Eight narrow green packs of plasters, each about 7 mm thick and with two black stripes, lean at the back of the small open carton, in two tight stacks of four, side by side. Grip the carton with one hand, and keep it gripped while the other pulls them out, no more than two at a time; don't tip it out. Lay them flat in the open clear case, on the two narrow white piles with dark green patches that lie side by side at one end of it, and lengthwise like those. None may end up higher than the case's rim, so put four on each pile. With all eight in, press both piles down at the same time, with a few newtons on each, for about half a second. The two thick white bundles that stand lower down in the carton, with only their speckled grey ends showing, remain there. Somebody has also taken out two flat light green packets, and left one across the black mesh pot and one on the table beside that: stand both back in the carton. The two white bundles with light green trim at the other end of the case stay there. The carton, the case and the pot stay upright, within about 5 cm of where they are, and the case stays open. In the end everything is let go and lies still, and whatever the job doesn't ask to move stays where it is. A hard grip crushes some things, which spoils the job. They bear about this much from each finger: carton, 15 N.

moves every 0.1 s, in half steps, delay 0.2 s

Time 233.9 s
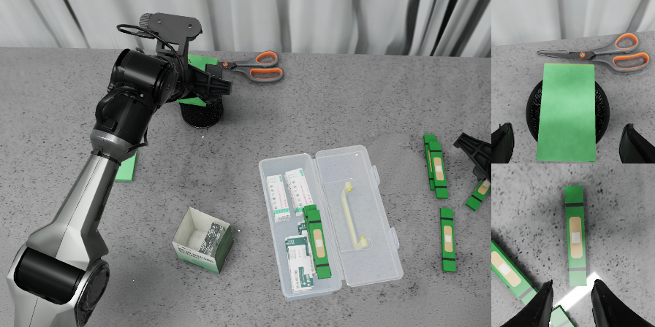C563 R598700336514595527577507436030 L474677383512575565598501481075

R527548523496496494500
R523532515
R521524511
R519522509
R516516505
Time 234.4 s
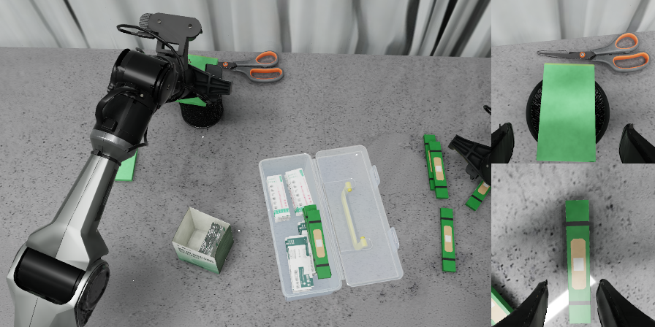C563 R601709341515596525578504438034 L474677383512575565598501481075

R512512503
R510510501
R510512499
R510514499
R510508499
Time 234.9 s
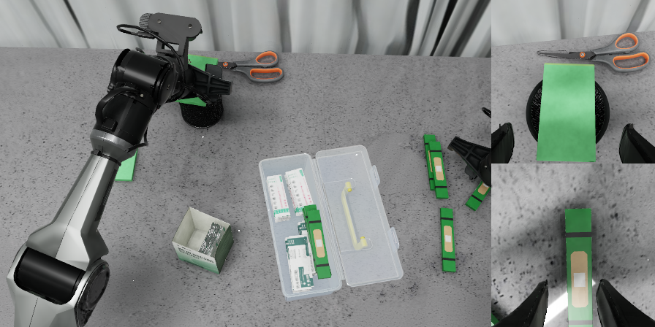C563 R602713342515596525578504438034 L474677383512575565598501481075

R510508499
R510508499
R510506497
R510504497
R510502497
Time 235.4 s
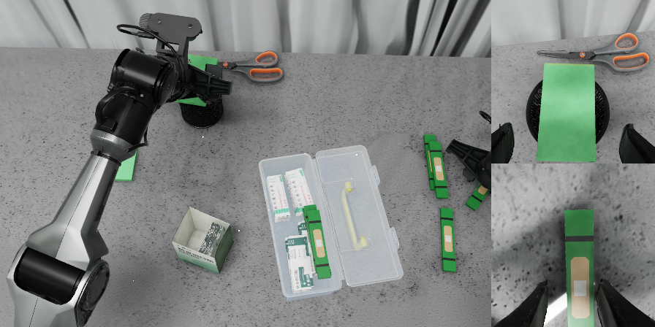C563 R602716343515596525578504438034 L474677383512575565598501481075

R508500498
R508498498
R508498498
R508498496
R508498496
R508498496
R506498496
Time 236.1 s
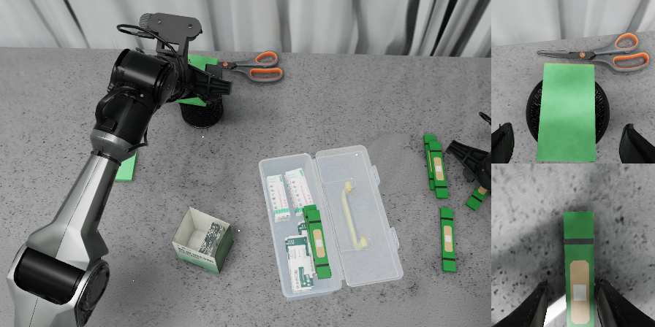C563 R603716343515595526578504438034 L474677383512575565598501481075

R504498498
hold
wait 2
R500496500
R498496500
R496496502
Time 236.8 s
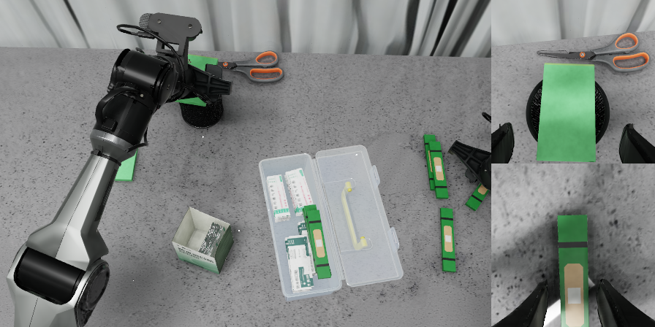C563 R604716342516595525578504438034 L474677383512575565598501481075

R496496502498500498466
R496496502498500498466
R496496502500500500481
R494496506500500500482
R494496506502500500482
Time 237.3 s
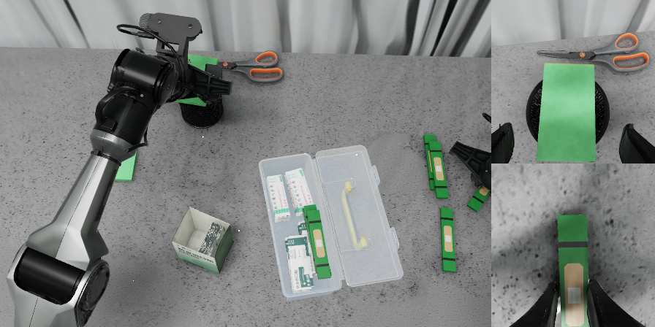C563 R604716342516596524578502438019 L474677383512575565598501481075

R494498506502500500482
R496492504
R498484502
R498472498
R496464494500498500490
